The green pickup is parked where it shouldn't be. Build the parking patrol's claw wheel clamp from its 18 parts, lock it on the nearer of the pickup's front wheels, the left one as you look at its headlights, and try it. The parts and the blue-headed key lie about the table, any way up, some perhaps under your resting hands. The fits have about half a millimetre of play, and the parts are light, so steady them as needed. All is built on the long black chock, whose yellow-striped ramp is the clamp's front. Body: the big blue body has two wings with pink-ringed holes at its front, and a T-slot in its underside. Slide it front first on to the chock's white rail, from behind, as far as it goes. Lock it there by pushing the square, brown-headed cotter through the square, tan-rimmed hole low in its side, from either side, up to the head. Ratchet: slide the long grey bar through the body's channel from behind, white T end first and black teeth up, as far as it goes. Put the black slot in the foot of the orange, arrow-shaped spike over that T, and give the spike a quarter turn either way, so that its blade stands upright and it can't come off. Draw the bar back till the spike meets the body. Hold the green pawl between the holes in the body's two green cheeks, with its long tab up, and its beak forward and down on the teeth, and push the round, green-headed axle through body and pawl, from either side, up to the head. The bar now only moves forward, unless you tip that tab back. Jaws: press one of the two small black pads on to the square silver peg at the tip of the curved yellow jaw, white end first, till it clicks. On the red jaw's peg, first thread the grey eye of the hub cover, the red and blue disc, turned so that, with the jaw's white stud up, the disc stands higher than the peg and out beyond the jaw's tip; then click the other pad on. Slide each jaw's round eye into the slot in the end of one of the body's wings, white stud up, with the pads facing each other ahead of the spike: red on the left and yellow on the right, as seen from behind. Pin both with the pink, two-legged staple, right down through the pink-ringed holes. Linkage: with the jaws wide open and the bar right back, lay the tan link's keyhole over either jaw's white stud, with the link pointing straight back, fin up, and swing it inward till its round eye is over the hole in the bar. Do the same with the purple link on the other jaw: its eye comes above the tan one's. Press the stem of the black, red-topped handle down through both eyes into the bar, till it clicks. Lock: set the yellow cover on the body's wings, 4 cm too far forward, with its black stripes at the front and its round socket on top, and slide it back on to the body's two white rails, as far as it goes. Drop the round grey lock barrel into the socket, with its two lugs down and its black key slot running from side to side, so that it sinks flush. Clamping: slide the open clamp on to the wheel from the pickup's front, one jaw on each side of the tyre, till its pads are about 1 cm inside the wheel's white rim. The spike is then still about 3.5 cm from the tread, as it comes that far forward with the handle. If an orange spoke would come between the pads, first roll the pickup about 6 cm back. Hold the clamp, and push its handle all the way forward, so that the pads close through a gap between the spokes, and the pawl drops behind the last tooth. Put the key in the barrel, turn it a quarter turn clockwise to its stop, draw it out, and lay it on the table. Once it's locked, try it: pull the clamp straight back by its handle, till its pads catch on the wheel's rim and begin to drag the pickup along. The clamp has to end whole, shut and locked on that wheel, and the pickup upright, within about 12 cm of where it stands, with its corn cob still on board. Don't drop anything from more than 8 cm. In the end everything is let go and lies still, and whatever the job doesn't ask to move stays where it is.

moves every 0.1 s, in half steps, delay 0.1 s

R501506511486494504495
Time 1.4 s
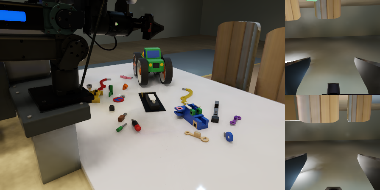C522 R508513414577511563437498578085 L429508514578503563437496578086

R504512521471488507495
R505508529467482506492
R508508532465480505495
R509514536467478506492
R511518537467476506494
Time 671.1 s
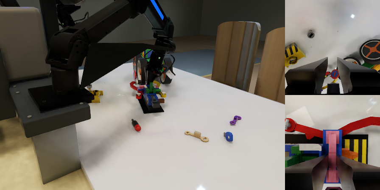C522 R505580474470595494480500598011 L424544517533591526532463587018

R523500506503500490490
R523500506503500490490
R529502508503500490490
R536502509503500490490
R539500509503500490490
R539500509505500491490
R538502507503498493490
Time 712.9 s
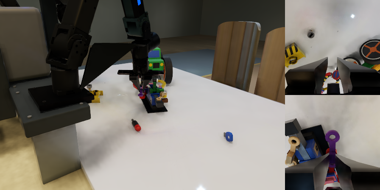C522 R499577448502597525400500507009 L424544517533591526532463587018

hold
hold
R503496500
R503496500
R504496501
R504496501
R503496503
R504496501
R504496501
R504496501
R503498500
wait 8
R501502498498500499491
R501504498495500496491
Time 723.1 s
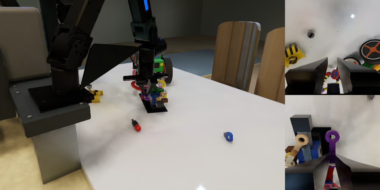C522 R503581448498598522402502479009 L424544517533591526532463587018

R506498499499466502491
R503498500497466503491
R500498500497466503491
R500498500497466503491
R503498500499466502491
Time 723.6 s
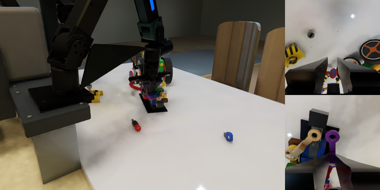C522 R507581449493598520410503456009 L424544517533591526532463587018

R503498500499464502491
R502498501499464502491
R502498501499466502491
R504498501497466503491
R504498501497466503491
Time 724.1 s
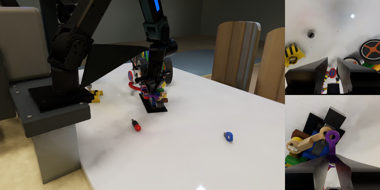C522 R508581450488598518425503434009 L424544517533591526532463587018

R503498500499478502491
R500498497500490500491
hold
hold
R500496497
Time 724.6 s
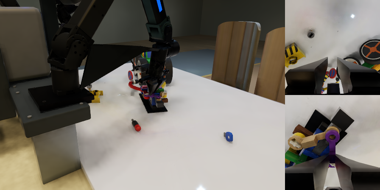C522 R509581451485598516433503425009 L424544517533591526532463587018

R500496497
hold
hold
hold
hold
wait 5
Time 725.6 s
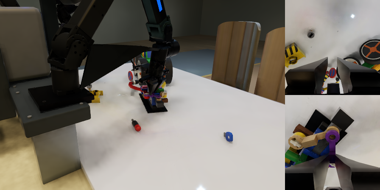C522 R509581451485598516434502425009 L424544517533591526532463587018

hold
hold
hold
R498500499500500500514
R498500499500500500512
R500502500500500500509
hold
hold
R497502500
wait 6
R501478496
R503456493
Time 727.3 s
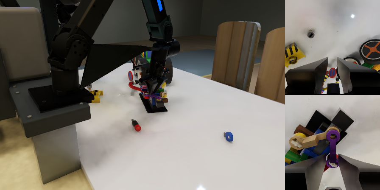C522 R509580450485598516434502425020 L424544517533591526532463587018

R498462465508508506500
R489484440516516513500
R489498453514514511500
R492502462518514509508
R487508456524516512508
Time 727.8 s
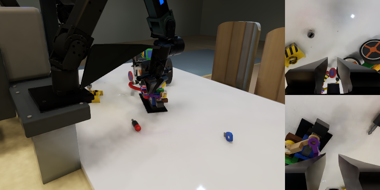C522 R507576440481595523427502431022 L424544517533591526532463587018

R490508456518514512500
R490508458520514511505
R486508453524516512500
R490508456520516511500
R491508457521514509500
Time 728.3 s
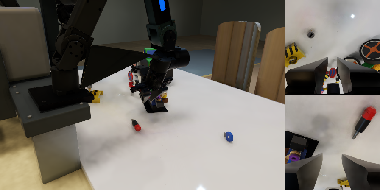C522 R504579427476589539418503443032 L424544517533591526532463587018

R488510452524516512500
R488510454520514511500
R487508456520514511500
R485510452521514512500
R485510455517514511500
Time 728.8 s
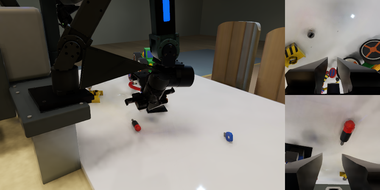C522 R502582415475580554411502455032 L424544517533591526532463587018

R482512468517510508500
R482516475517508508500
R484516479514508509500
R489512486511508506500
R493510499507504503500
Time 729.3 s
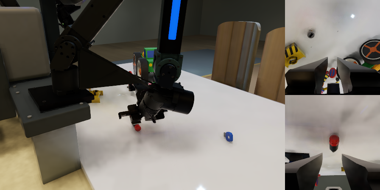C522 R499586407475573564407499464032 L424544517533591526532463587018

R494510508
R496508512
R494508513
R494508513
R493510512
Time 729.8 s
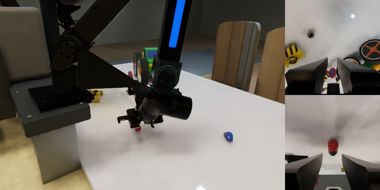C522 R498589408475572565407500464032 L424544517533591526532463587018

R494504508
R496500505
R497496503
R495496503
R495496503
R495496503
R495496503
R495496503
R495496503
R495496503
R495496503
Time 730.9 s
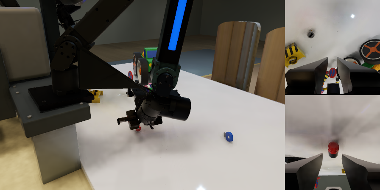C522 R498591409475572565407500464032 L424544517533591526532463587018

R496496502
hold
hold
hold
hold
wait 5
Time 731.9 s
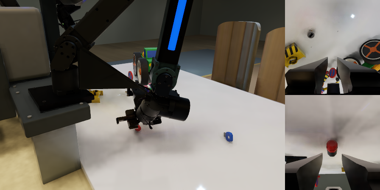C522 R497590409475571566406499465032 L424544517533591526532463587018

R498510506
R497520510
R496524512
R500520510
R500516510
R500514510
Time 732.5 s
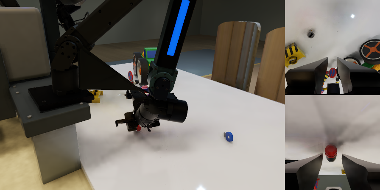C522 R496594411474571566406499465032 L424544517533591526532463587018

R500512510
R500512510
R498510509
R499508504
R502504501
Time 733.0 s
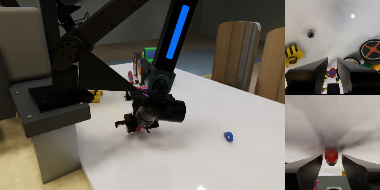C522 R495596413475571566406499465032 L424544517533591526532463587018

R502502501501500498477
R502502501501500498477
R500502500500500500488
R500502500500500500490
R500502500500500500490
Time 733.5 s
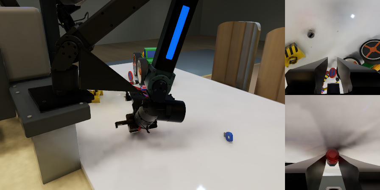C522 R495596413475571566406499465020 L424544517533591526532463587018

R500502500500500500490
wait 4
R500474500
R501448498
R504414501
R504394501
R505408504496510515490
R502430507490518528490
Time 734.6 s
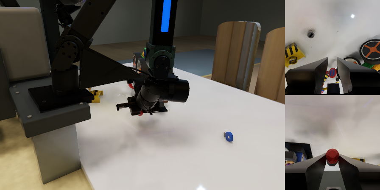C522 R497580414476571566406500466020 L424544517533591526532463587018

R504454511487524536490
R511468512485526534490
R514480511484526533490
R516484513482526532490
R516486513482526532490
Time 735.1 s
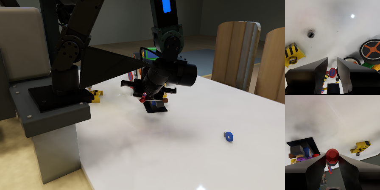C522 R500570416470571564405474485020 L424544517533591526532463587018

R517488511482526532490
R518490512483526530490
R516492513482526532490
R516494513482526532490
R516494513480526531490
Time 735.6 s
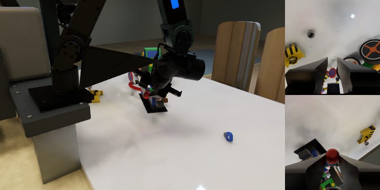C522 R504568420465571562414450508020 L424544517533591526532463587018

R516496513480526531490
R516496515482526529490
R516496515480526528490
R516494515480526528490
R516496515479526529490
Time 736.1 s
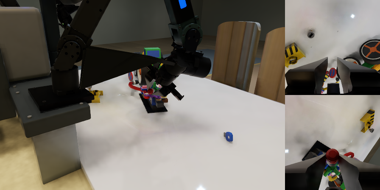C522 R507567424460570559432434533020 L424544517533591526532463587018

R513496516477526528490
R513494516477524528490
R515494517477524528490
R513496516476526527490
R510496516477526525490
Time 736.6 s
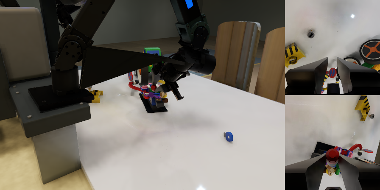C522 R510565428456570556458429556020 L424544517533591526532463587018

R513496516476524524490
R513494516474524525490
R512494517474524525490
R510496516474526525490
R510496516473526524490
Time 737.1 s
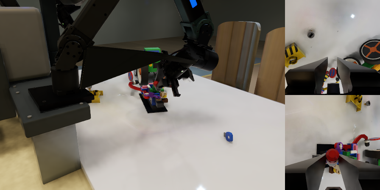C522 R512564432451570552486435574020 L424544517533591526532463587018

R509496515473526524490
R507494516474524523490
R507494516473524524490
R507494516471524523490
R506496515471524523490
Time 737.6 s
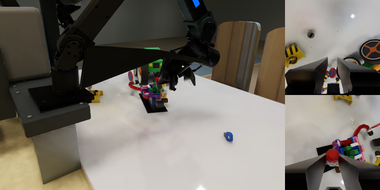C522 R514562437447570549514450586020 L424544517533591526532463587018

R506496515470524522490
R506496515470526522490
R503494515470526522490
R503494515468524520490
R503498515468524520490
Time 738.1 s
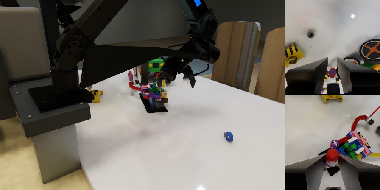C522 R514560442444570545538474589020 L424544517533591526532463587018

R501500514468524520490
R501502506477516512490
R502508501485508506490
R504516498490504502490
R503520500490504502490
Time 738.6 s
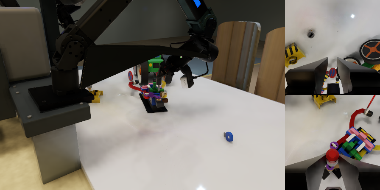C522 R514560445441569542552493585020 L424544517533591526532463587018

R503520500492504501490
R506518502492504501490
R506512499493502499490
R504508498
R504504498
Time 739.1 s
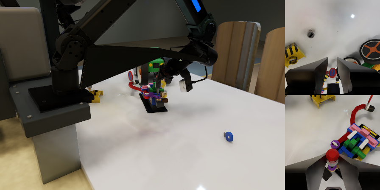C522 R514563445440569541555499583020 L424544517533591526532463587018

R505504497
R505504497
R505504497
R505504497
R505504497
R504504498
hold
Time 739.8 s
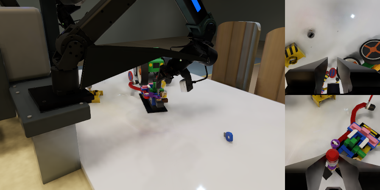C522 R514564445441570540555499583020 L424544517533591526532463587018

hold
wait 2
R503504500
R503506500
R500504500
hold
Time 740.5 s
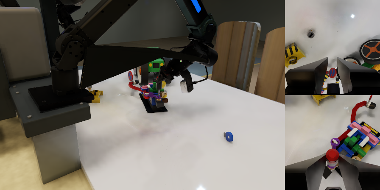C522 R515565445441571539555499584020 L424544517533591526532463587018

hold
hold
R500504500
R500508500
R500508500
R500504500
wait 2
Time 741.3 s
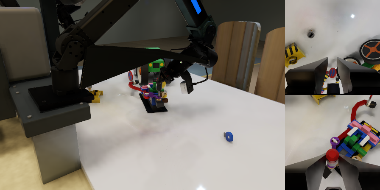C522 R515566445441571539555499584020 L424544517533591526532463587018

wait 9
R498504499
R500506500
R500504500
hold
hold
hold
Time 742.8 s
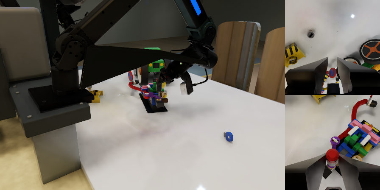C522 R515567445441571539555499584020 L424544517533591526532463587018

R500504500
R500506500
R500506500
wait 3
R500504500
R500508500
R500506500
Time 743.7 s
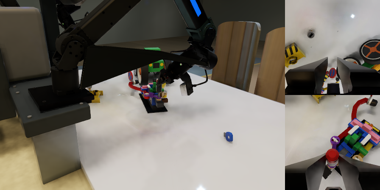C522 R515568445441571539555499584020 L424544517533591526532463587018

hold
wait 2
R500504500
R500506500
R500506500
hold
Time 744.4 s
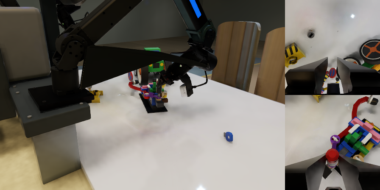C522 R515569445441571539555499584020 L424544517533591526532463587018

hold
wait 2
R498504499
R500506500
R500506500
hold
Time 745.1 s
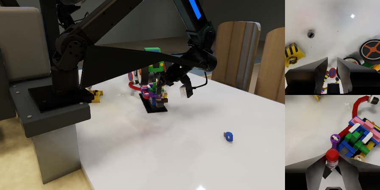C522 R515570445441571539555499584020 L424544517533591526532463587018

hold
hold
R500508500
R500516500
R503512500
R503510500
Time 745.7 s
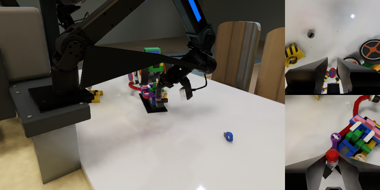C522 R515572445441570539555499584020 L424544517533591526532463587018

R502514501
R502516501
R503516500
R503516500
R503520500
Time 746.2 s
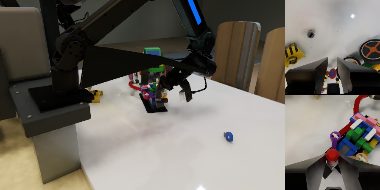C522 R515573445441570540556500583020 L424544517533591526532463587018

R502518501
R500516500
R500516500
R500516500
R500518500
R500518500
R500516500
R500516500
R500518500
R500518500
R500516500
R500518500
R500518500
R500512500
R500508500
R500506500
R499502502
R499498502500498497490
R499496502
hold
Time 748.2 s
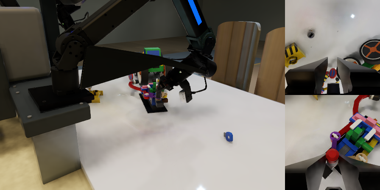C522 R515573445440569541556500583020 L424544517533591526532463587018

hold
hold
hold
hold
hold
hold
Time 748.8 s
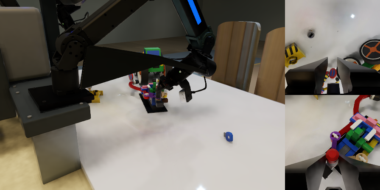C522 R514573445441570540555499583020 L424544517533591526532463587018

hold
R500498500501500498514
R500498500501500498513
R502498501500500500508
hold
hold
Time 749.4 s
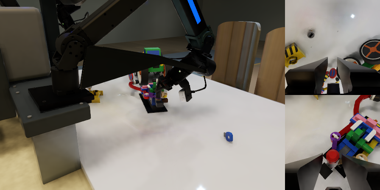C522 R514573445441570540555499583031 L424544517533591526532463587018

hold
hold
hold
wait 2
R512482489 L512506494487488500506
R522462482500500497500 L523512488474478500506
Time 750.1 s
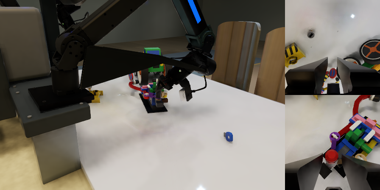C522 R515572445441570540555499583031 L424544517533591526532464588019

R521446471500494484500 L527514483467470499508
R514438467501488470500 L528514479466468501505
R502444466500486464500 L526516477466468504506
R501456467500486462500 L526516477467466506500
R501462467500488459500 L524518476468466508506
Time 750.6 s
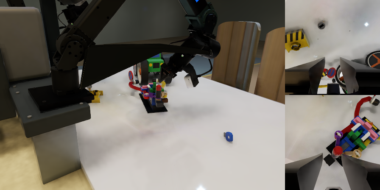C522 R517560438451579537549490586031 L430548513527596510512487598029

R501464467500488459500 L526518475470466509500
R501466467500488459500 L524522473470466512506
R499468466500488456500 L523522475472464513500
R499470463500488456500 L521522474473464514506
R500472464500490456500 L520522472473464517500
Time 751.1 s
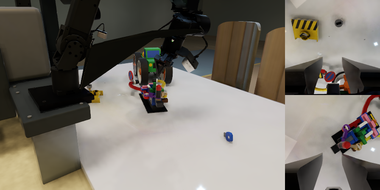C522 R514551429473591533536478591031 L437553508518598493486509599038

R500476462498492458500 L518524471475466518506
R500476462498492455500 L517526470476466520500
R500480462498492455500 L515528469478464524506
R503482461496494453500 L515528469480464525500
R504486460496496453500 L512528469481464526500
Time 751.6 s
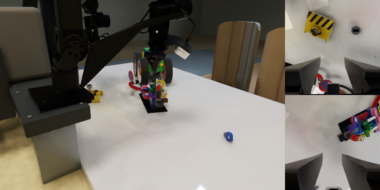C522 R510546419500595530522471593031 L442559502507598479459522588047

R504486460496496453500 L510528469481466526500
R506488461498498455500 L508530468485466529500
R507490462497498456500 L505532465485466531500
R512492479498500470500 L503532464486466533500
R517490495499500482500 L500532464486466533500
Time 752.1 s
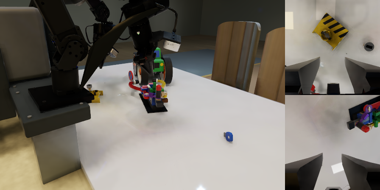C522 R507546409527593527511470595031 L447566495494594467433521571048

R515490504502500488500 L499532466491468534500
R512492504502500491500 L498532465492468535500
R512492504503500493500 L494536467494472533500
R513492503503500493500 L488536470495478529500
R512492504502500494500 L486532476497482523500
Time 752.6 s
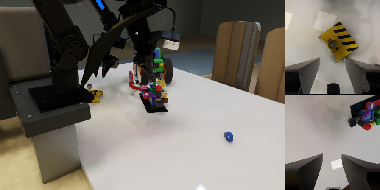C522 R508545408530592526510470595031 L449574487482589458415508553048

R512492504502500494500 L488520483499488517500
R512490504503500493500 L489518488500494510500
R512490504503500493500 L489520491499498507500
R511490506503500493500 L488520493
R511492506502500494500 L485518493
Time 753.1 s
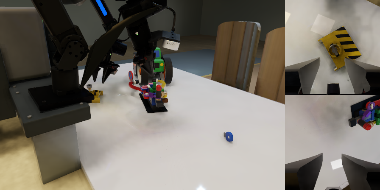C522 R508545408530592526510470595031 L448579484479587456412502547048

R512492504502500494500 L488518493
R512490504503500493500 L486518491
R512490504503500493500 L487516494
R511490506503500493500 L487510497
R511492506502500494500 L487506497
